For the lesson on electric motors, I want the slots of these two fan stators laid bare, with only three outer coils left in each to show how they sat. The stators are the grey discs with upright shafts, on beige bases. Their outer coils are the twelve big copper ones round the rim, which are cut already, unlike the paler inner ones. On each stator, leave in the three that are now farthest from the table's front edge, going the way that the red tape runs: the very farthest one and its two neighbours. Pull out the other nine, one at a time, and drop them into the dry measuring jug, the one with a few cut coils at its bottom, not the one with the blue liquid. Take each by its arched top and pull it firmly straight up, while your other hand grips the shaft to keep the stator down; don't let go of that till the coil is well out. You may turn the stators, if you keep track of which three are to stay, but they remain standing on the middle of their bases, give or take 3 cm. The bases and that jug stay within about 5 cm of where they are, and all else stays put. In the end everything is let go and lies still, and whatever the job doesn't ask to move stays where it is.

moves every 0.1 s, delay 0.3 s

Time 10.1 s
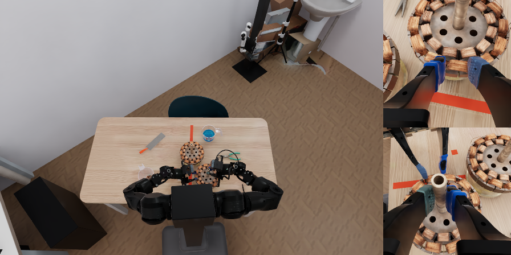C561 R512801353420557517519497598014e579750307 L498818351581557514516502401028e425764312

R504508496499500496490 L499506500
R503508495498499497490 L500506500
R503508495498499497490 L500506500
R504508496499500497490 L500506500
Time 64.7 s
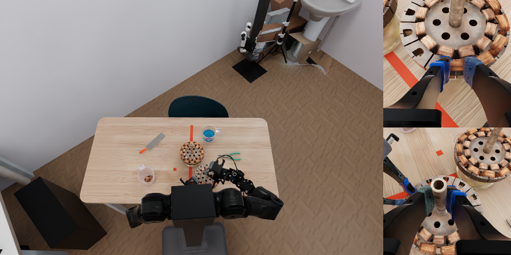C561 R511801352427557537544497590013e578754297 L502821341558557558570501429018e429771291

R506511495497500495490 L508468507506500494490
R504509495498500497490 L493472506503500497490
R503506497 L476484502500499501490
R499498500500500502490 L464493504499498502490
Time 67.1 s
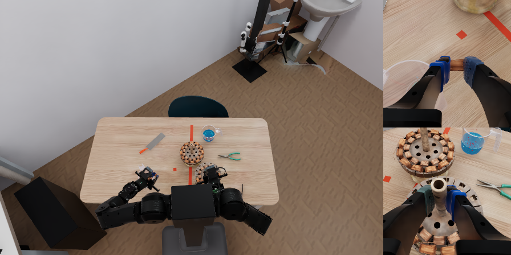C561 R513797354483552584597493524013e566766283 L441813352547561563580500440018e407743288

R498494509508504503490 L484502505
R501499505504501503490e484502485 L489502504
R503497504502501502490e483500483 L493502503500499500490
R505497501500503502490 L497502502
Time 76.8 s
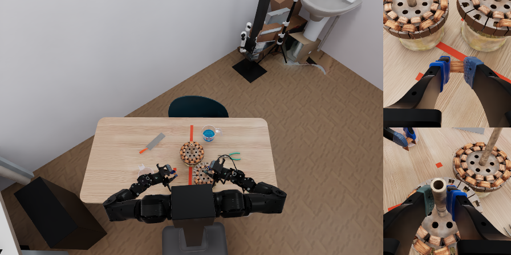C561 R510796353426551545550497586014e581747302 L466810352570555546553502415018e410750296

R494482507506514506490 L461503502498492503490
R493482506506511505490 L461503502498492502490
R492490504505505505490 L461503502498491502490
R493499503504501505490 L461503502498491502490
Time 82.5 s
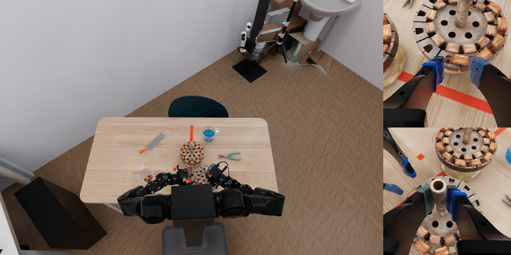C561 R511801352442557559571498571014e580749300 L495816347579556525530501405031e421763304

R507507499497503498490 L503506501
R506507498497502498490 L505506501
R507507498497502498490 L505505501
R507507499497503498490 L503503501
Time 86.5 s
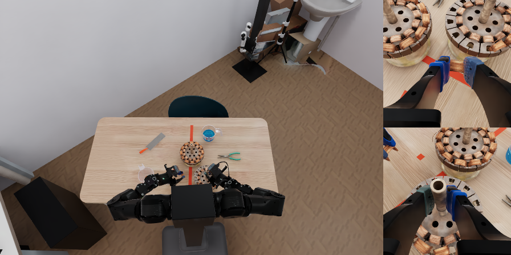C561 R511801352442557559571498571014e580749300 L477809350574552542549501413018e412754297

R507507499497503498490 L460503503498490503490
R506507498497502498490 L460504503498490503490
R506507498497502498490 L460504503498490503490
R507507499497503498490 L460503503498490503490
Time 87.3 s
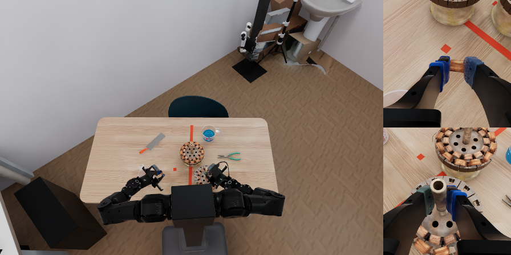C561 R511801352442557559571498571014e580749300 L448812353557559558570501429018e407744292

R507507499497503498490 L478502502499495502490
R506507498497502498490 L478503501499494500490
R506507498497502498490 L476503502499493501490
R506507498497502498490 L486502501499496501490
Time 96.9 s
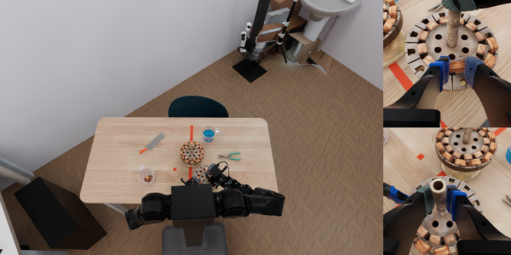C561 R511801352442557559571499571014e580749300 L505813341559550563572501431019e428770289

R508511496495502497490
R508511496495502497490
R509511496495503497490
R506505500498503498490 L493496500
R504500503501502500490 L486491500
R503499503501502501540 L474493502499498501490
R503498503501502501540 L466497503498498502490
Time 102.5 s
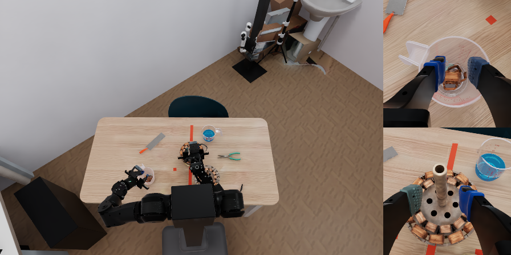C561 R491801388489557581599498515044e531781306 L428817356545562564582501442028e408747290

R500498503500500501474 L525495513502505499500
R500498502500500500487 L526497513502505499500
R499498502501500500487 L527498513501506498500
R499494504503500500487 L526498514502506498500
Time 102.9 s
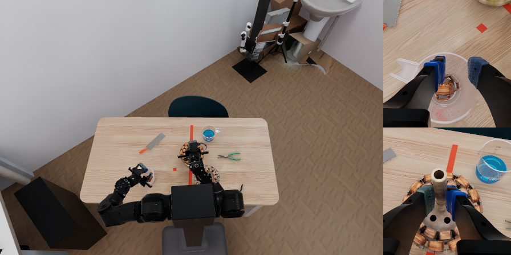C561 R491802389489557582599498514014e530781307 L433815357548563562579501438028e408747291

R499491506504500500490 L526498513502505499500e505508513
R499481511509500500490 L525499512501505499500e505507513
R499472515513500500490 L526498513501505499500
R498466514513495501490 L526497515502505499500
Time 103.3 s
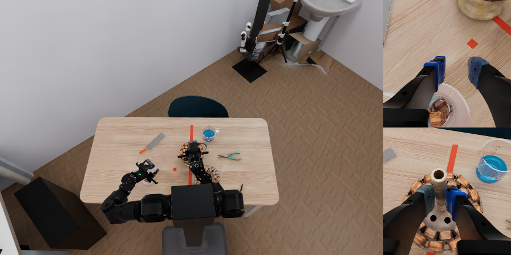C561 R491802389489557582599498514014e531781307 L443815363553561559573501432028e410751295

R497458514514490502490 L526497513502505499500
R499460514514485503490 L526498513501505498500
R501463515514483503490e527494514 L525499512501506499500
R502468514512482503490e527492515 L525499513501505499500
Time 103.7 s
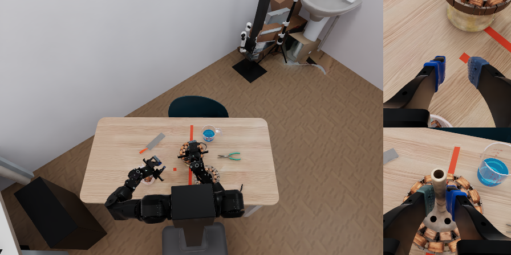C561 R490801389483556581598498522014e533780308 L453814367558560556569501427028e413755299

R500470513511481502490 L526499513501505499500
R497468513511480504490 L524499512501505499500
R496467513511481505490 L523499511501505499500e508503518
R497468513510481506490 L519499510501504499500e507501517
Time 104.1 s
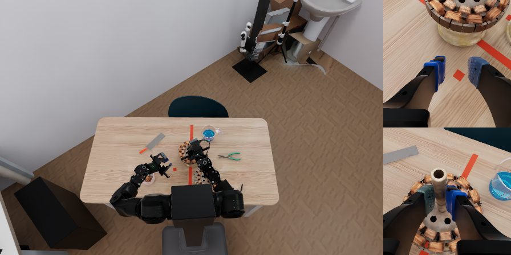C561 R490799389463554575590499544014e540779310 L461814371562559552564501423028e416758303

R497468513510481506490 L517498510501503499500
R496468512509481507490 L514498510501502499500
R495468512508481508490 L513500508501503499500
R494468511507481509490 L511502505
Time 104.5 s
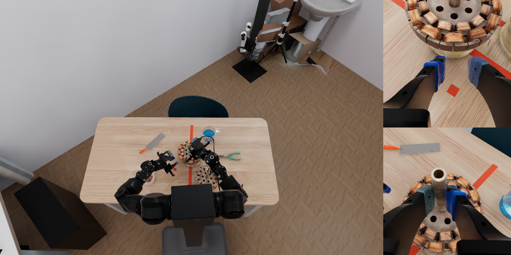C561 R489798388442554562573500568014e546776314 L469815374565559548559501419028e419760309

R493468511507481509490 L510502505
R493468513507484509490 L509502505500502500500e504498510
R493468513506487510490e507479526 L507502504e503497511
R493477513505494509490e508482520 L505501505
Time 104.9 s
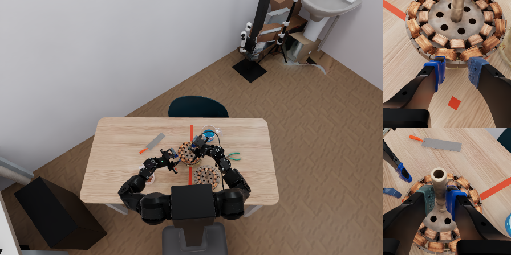C561 R489799387426554540548501588014e550772322 L474815377568557547556501417028e422761313

R495486511505498506490 L505500505
R499493506504500502490 L505502503
R499494502503500500490 L504502503
R500496500502500499490e510491505 L502502503
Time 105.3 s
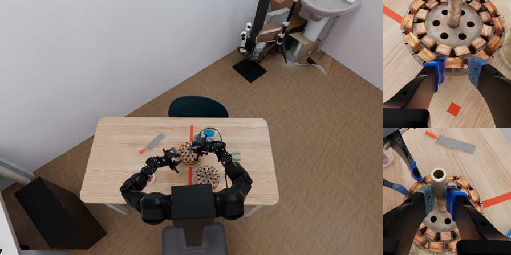C561 R490801388422554530536501593014e551767327 L476816378568558545555501416028e424761315

R502500500501500498490e511489506 L502502502
R505503500500500497490 L502501501
R506505499499500496490 L501501501
R505506498499500496490 L501501501
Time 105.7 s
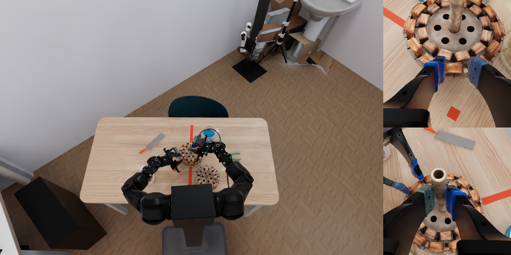C561 R490802387423556531536499593014e553766328 L477817379568558545555500417028e425761316

R506508498499500495490
R507510497499500495490e507491505 L501501501
R507510497499500495490e507490506
R507508498499500495490 L502502502
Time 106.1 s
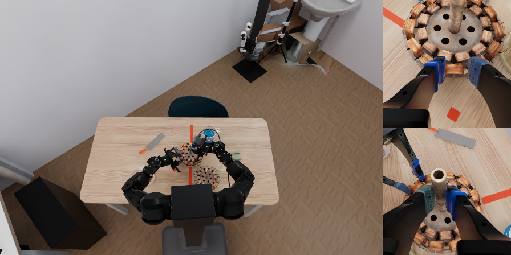C561 R490802387423557530536498593014e554764330 L477817379568558545555500416028e425761316

R507508498499500495490 L503503502
R507508498499500495490 L502503501
R506508498499500495490
R506508498499500496490
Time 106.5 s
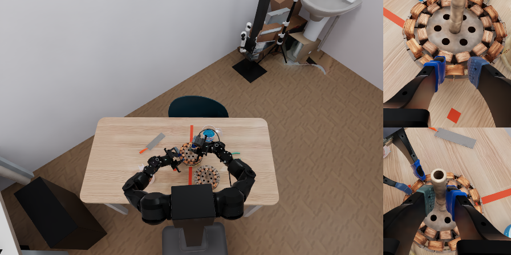C561 R490802387424557530536498593014e555762331 L478818379568558545555501417028e426762317

R506508498499500496490
R506508498499500496490
R506508498499500496490
R506507499499500496490
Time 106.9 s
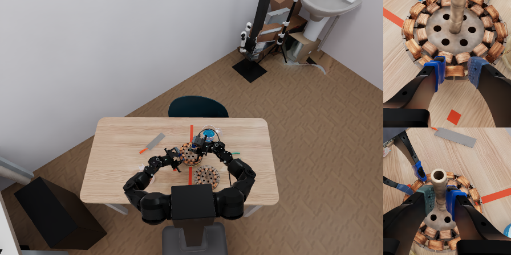C561 R490802387424558530536498593014e555762331 L478818379568558545555501417028e426762317

R506508499499500496490
R506508499499500497490 L498501500500501500500
R506508499500500497490 L495502499501502500500
R506508499500501496490 L496502499
R506508499499500496490 L497502499
R506508498499500496490 L498504500
R506507499499501497490 L499506500
R506507499499501497490 L500507499
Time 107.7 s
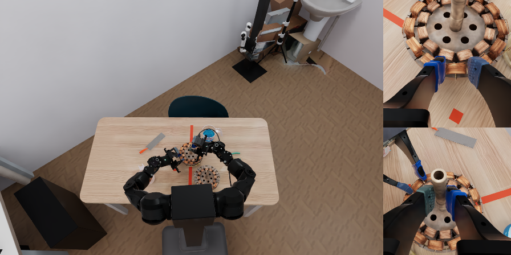C561 R490802387424558530535498594014e555762331 L477819379569557545554502416028e426762317

R506507498499500497490 L502506499
R506507498499500497490 L501505499
R506507499499500497490 L500503499
R506507499499501497490 L500502499
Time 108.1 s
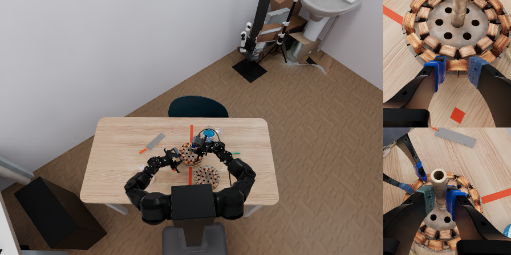C561 R490802387424558530535498594014e555762331 L477821379569557545554501416028e427762318

R506507500499501496490 L500502499
R506507499499501496490 L500503499
R506507499499500497490 L500502499
R506507498499500497490 L500502499
R506507499500501497490 L500502499
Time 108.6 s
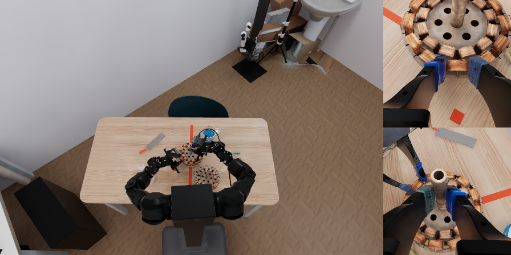C561 R490802387424558530535498594014e555762331 L477821380570556545554501416028e428763318

R506507499500501497490 L500502499499500501473
R506507498499500497490 L500502499499500501473
R505507498499500497490 L499501500500499501483
R506507499499500497490 L499501500500499501484
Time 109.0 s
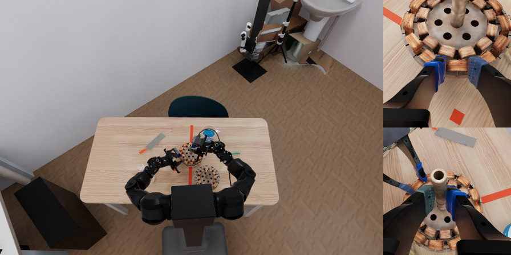C561 R490802387424558530535498593014e555762331 L477821379570556545553501415018e428763318

R506508499499500497490e504494503 L500496503501499499484
R506508499499501496490e504493503 L501492505502499497490
R508510497499500495490 L505484509503498493490
R509513496499500494490 L508477512505497490490
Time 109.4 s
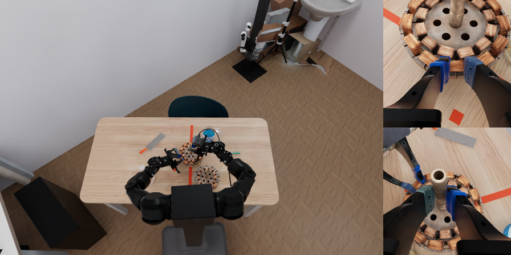C561 R490802387424558530535498594014e555761331 L477821379570556545553501415018e428763318

R509513496498500494490 L508472510504498490490
R508513496498500494490 L508465509504498491490
R507510497499500496490 L496463504504497492490
R505507498499500497490 L478477492501496499490e474482487
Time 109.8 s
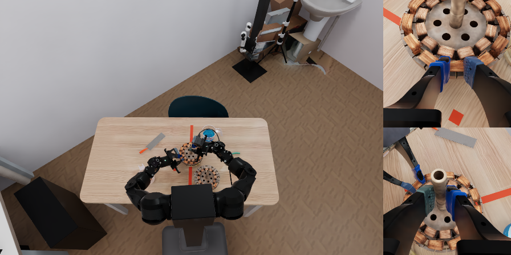C561 R490802387424558530535498594014e556760332 L477820379570556545554501416018e427762317

R505507498499500497490 L462492486499493503490e472481482
R505507499499500497490 L461500482498494504490
R505507499499501497490 L463502483497493503490
R505507499500501497490 L464503482497493502490
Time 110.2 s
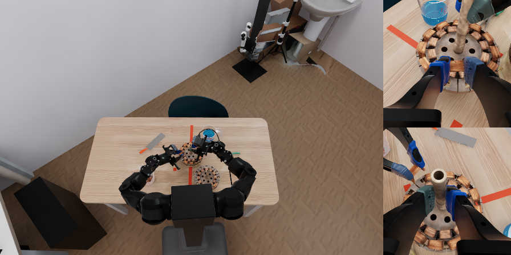C561 R490802387424558530535498594014e556760332 L474808380570548552559501419018e420758314

R505507498499500497490 L464502482498493502490
R505507498499500497490 L464502482498493502490
R505507498499500497490 L464502482498493502490
R505507499499500497490 L464502482498493502490
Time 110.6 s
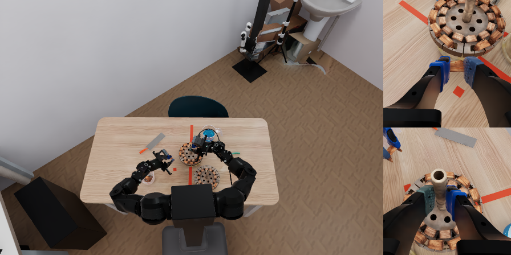C561 R490802387424558530535498594014e556760332 L461810373563554556566501424018e413753306

R505507499499501497490 L465502483497493502490
R506507499500501497490 L465502483497493502490
R505507498499500497490 L465501483498493502490
R505507498499500497490 L465502483498493502490
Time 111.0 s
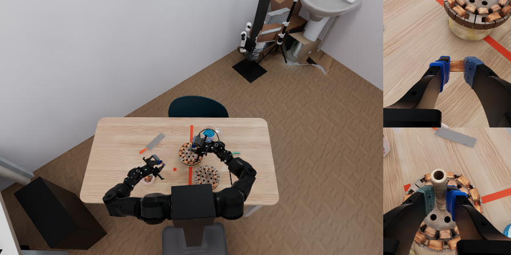C561 R490802387424558530535498594014e556760332 L449811367557557559571501430018e410748301

R505507498499500497490 L477501489498495501490
R505507499499501497490 L479502490498495501490
R506507499499501497490 L479501490499495500490
R505507498499500497490 L477502489499495501490
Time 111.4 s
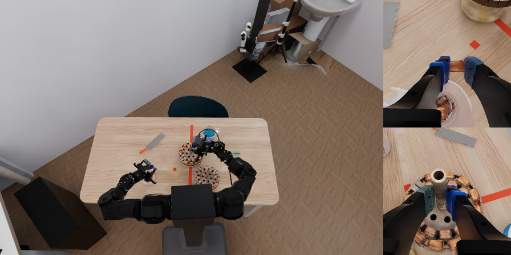C561 R490802387424558530535498594014e556760332 L437813361550561562577501436018e407743296

R505507498499500497490 L485501493499497501490
R505507498499500497490 L489503495
R505507499499501497490 L490504496500498500490
R505507499499501497490 L490505495
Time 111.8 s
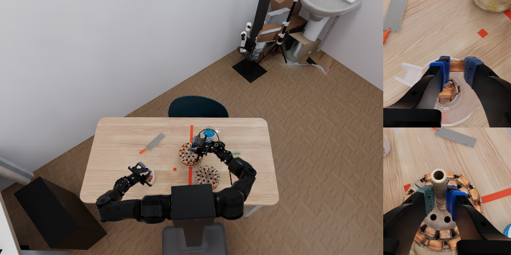C561 R490802387424558530535498594014e556760332 L431814357546562563580502440018e406741295

R505507498499500497490 L493503496499499499490
R505507498499500497490 L496501498
R505507498499500497490 L499502499
R505507499499501497490 L500504499
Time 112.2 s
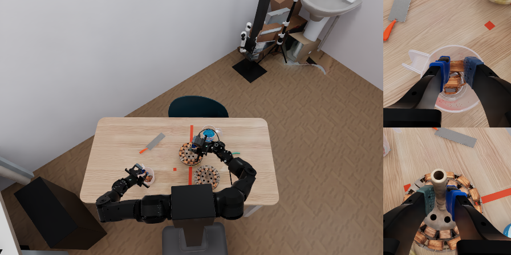C561 R490802387424558530535498594014e556760332 L426815356544563564582502442018e406741294

R505507499499501497490 L499506498
R505507498499500497490 L499505498
R505507498499500497490 L500503499
R505507498499500497490
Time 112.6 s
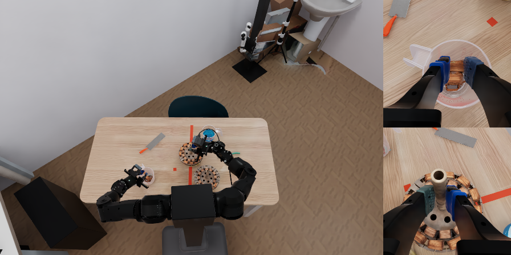C561 R490802387424558530535498594014e556760332 L426817356544563564582502442018e407742295

R505507499499501497490
R505507499499501497490 L500498500
R505507498499500497490 L500498500
R505507498499500497490
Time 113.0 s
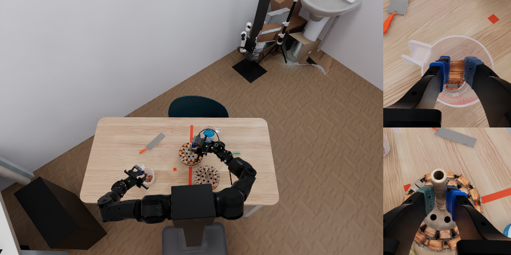C561 R490802387424558530535498594014e556760332 L425818355544563564582502442018e407744295

R505507498499500497490
R505507499499501497490
R505507499499501497490 L500500500500499500514
R505507498499500497490 L500500500500500500514
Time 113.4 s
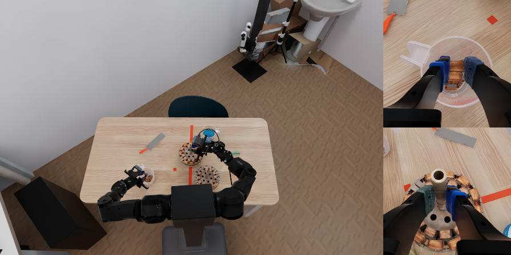C561 R490802387424558530535498594014e556760332 L426818355545562564582501442018e407744295

R505507498499500497490 L506494502500500500512
R505507498499500497490 L511488504
R505507499499500497490 L523488506501498499500
R506507499499501497490 L530492509502497500500
R506507499500501497490 L538496510501498498500
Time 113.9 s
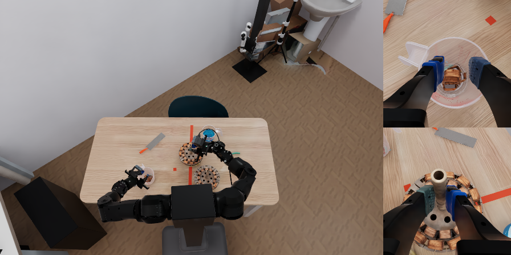C561 R490802387424558530535498594014e556760332 L428817355545563564582500442031e407743295

R505507498499500497490 L539499509
R505507498499500497490 L541500510501499497500
R505507499499500497490 L541499511502498498500
R505507499499501497490 L542499512502498497500
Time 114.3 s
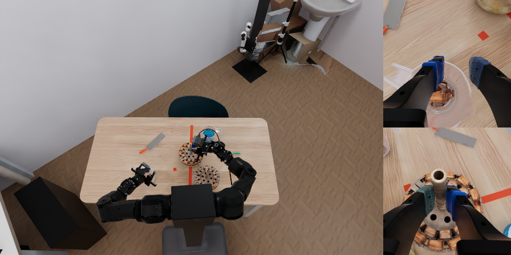C561 R490802387424558530535498594014e556760332 L439816359541563566584502446031e407744295

R506507499500501497490 L542498512502499497500
R505507498499500497490 L541498512501499498500
R505507498499500497490 L542498511501499498500
R505507498499500497490 L542498512502499497500e518525506
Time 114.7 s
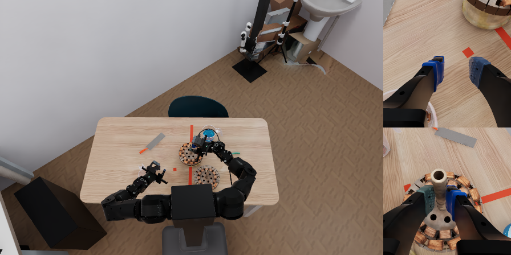C561 R490802387424558530535498594014e556760332 L453816363539561569586502449031e410750297

R505507499499501497490 L543499511502499497500e520526506
R506507499499501497490 L528498507502498497500
R505507498499500497490 L525501503
R505507498499500497490 L522502506500499500500
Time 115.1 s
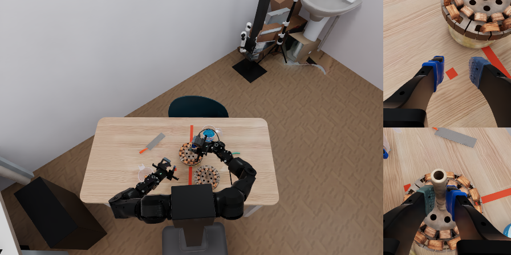C561 R490802387424558530535498594014e556760332 L467815369538558572588503452031e415758300

R505507499499500497490 L525502506
R506507499499501497490 L517499505
R505507499500501497490 L512501505501499499500
R505507498499500497490 L510504506
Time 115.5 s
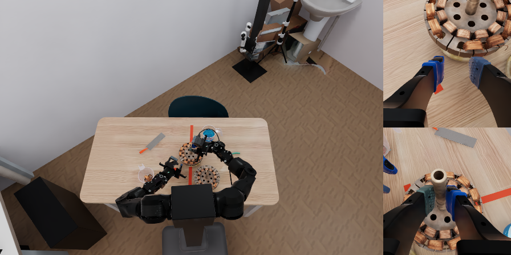C561 R490802387424558530535498594014e556760332 L474817370538558572588501453031e420762302

R505507498499500497490 L512504505
R505507498499500497490 L510502505
R505507499499501497490 L506500504
R505507499499501497490 L504502503
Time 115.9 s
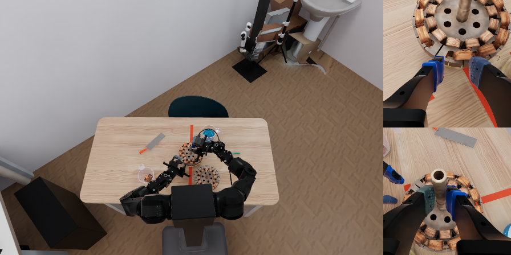C561 R490802387424558530535498594014e556760332 L480818371538558572589500454031e423765304

R505507498499500497490 L504504504
R505507498499500497490 L505505505
R505507498499500497490 L505504505
R505507499499501497490 L504502503
